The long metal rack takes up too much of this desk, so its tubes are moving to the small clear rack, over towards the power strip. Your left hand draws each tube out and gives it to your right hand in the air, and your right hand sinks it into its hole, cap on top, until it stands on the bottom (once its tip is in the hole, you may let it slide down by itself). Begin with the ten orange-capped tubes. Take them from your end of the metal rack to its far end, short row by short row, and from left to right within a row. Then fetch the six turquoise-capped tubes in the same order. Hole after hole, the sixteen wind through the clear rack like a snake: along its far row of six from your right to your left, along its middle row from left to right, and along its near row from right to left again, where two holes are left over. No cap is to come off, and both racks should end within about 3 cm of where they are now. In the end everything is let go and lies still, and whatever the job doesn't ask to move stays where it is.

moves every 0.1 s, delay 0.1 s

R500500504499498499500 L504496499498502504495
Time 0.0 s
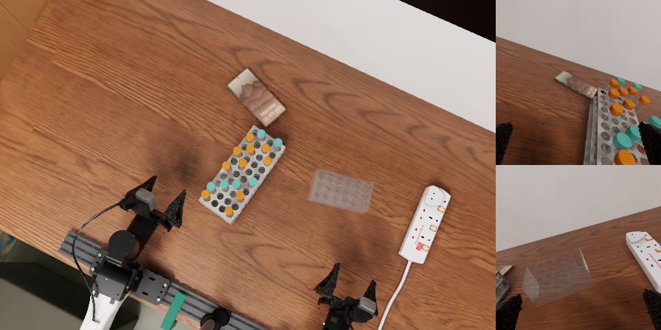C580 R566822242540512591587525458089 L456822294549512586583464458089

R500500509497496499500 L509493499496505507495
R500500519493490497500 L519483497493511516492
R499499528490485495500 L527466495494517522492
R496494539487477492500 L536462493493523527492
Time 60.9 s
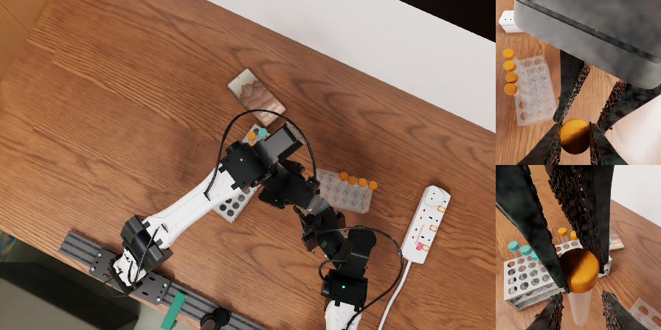C580 R533809281449538577584501555026 L534800281559573466453498412020

R500500499500500500492
R499500499500500500492
R500501499500500500492
R500501499500500500494
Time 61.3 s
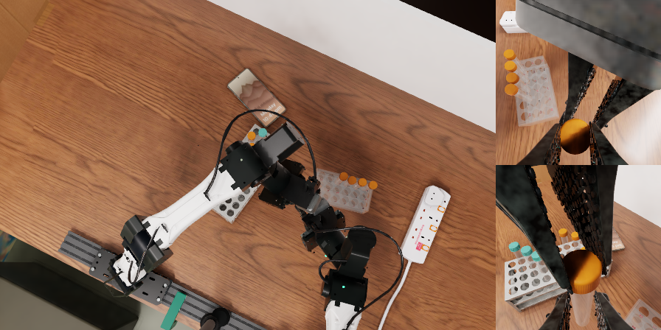C580 R533809281449538577584501555015 L534800281559573467453498412020

R500501499500500500494
R500501499500500500495
R500501499500500500495
R500501499500500500506
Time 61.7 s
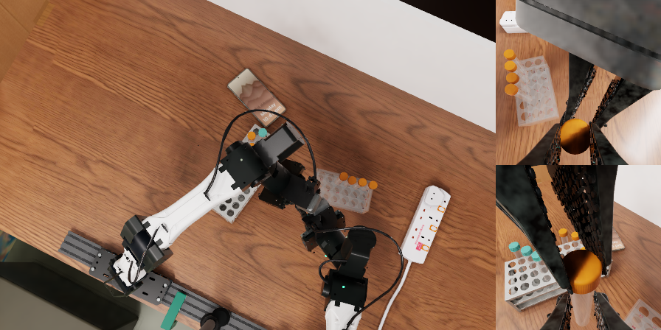C580 R533809281449538577584501555015 L534800281559573467453498412020

hold
hold
hold
L499500500500500500514
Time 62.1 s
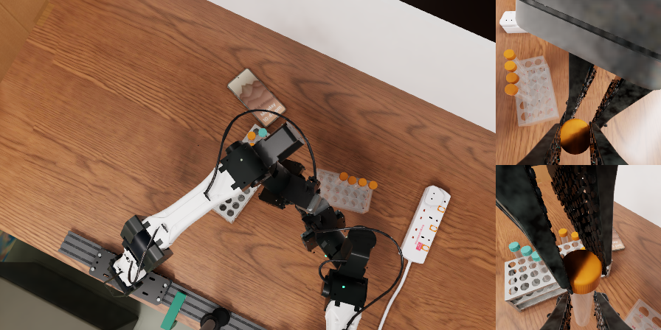C580 R533809281449538577584501555015 L534800281559573467453498412020

L499500500500500500513
L500500499500500500507
hold
hold
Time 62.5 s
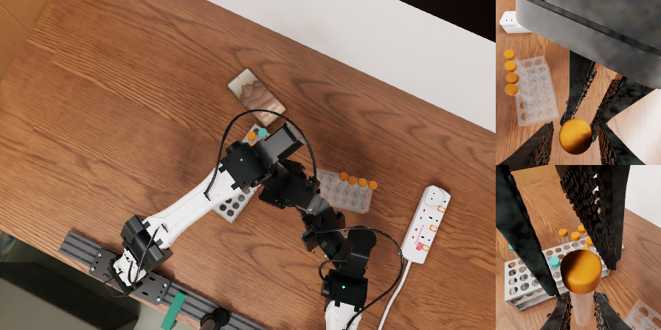C580 R533809281449538577584501555015 L534800281559573467453498412032

hold
R502498500 L496498502
R505493500502500500500 L492496504
R513492505502502499500 L484493510500496500500
R521492509503505499500 L477489518500493498500
R530493523503510499500 L469488528501482497500
R537496535503514499500 L464488531501474496500
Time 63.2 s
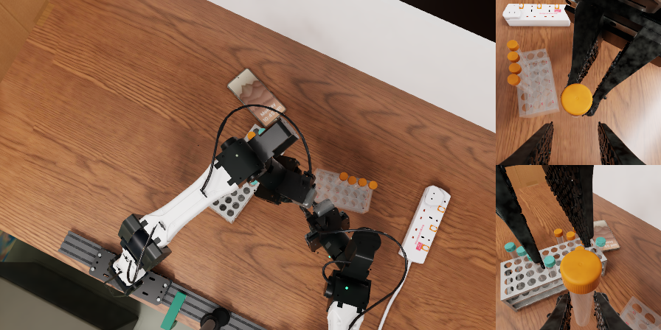C580 R536808282451536579585499553015 L531800285560573469457497410032

R544508545501518500500 L459495535500463496500
R548517548499522501500 L455505540498455497500
R544533539495522502500 L450525545495449499500
R539545530493520503500 L449540549493446499500
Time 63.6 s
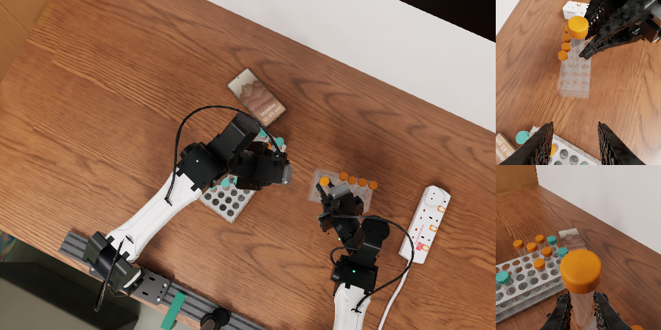C580 R547811294463533587591495541015 L520799298574567498491506401032

R530543519494515502500 L450554547492447500500
R522542509494511503500 L451561545492449500500
R515536503495508502500 L457560536493457500500
R512530502495506502500 L462555529494464500500
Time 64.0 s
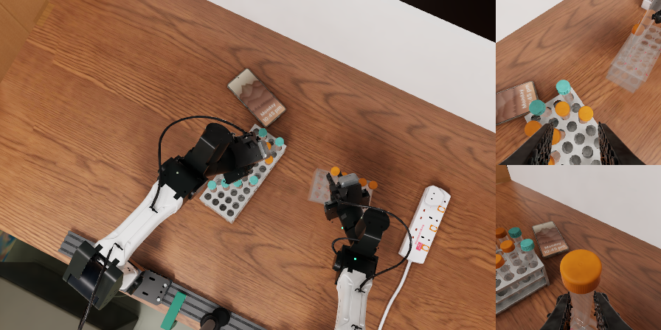C580 R554821300473534590595496530015 L507815312569565531539503408032

R510519503496505502500 L472541518496475500500
R510510505498504501500 L480532511497484501500
R509507505498504501500 L486522506498490501500
R509508504498504501500 L488517504498494502500
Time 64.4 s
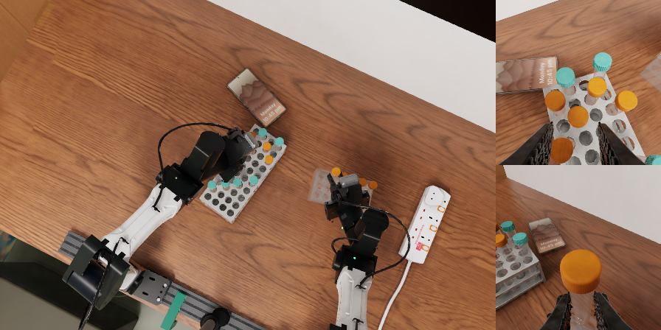C580 R555824300474534590596496529015 L502826317562565545559499419032

R509508504498504501500 L489513503498495502500
R508509504497504501500 L490511503498496502500
R508509503497504502500 L491511502498496502500
R508509503497504502500 L491511502499497502500
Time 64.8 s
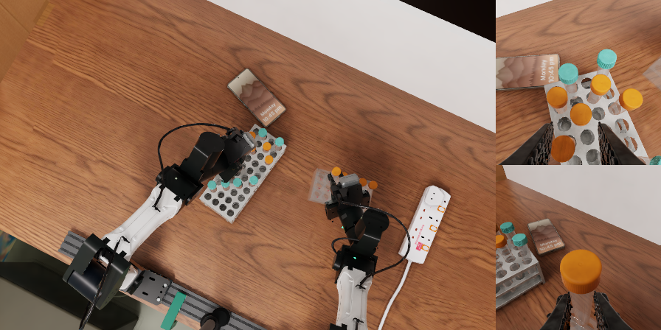C580 R555824300474534591596496529015 L501827318561565545560499420032

R507507503498503501500 L493509501499497502500
R505502503 L496505501
R503499503 L498502501
R502497502
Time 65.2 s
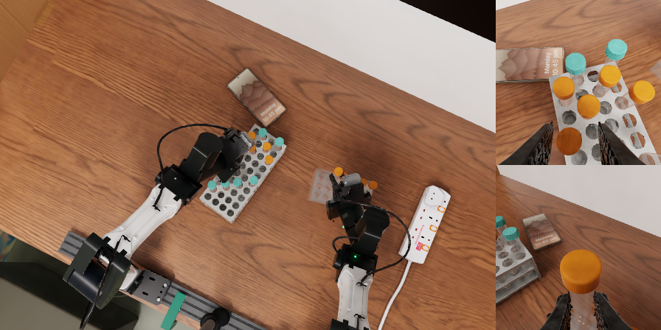C580 R557827300476536590597498526015 L499829318559566546562499422032

R501496502
R501496502
R500497501
hold
